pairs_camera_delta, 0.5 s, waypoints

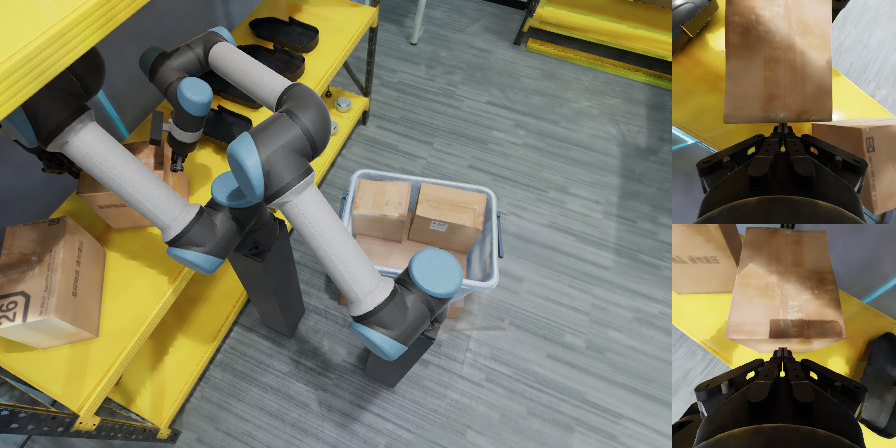R -451 -162 1116, -47 46 75, -13 -88 46, 1. L -714 -141 1093, 32 58 74, 13 75 -65, 1. Camera 1076, 0 -50 -87

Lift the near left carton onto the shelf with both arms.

R: position x=+4 y=-4 z=-3 rotation rx=+0.3 ry=-0.3 rz=+0.2 grip=-1 | L: position x=-4 y=+2 z=+1 rotation rx=-0.1 ry=+0.4 rz=-0.2 grip=-1
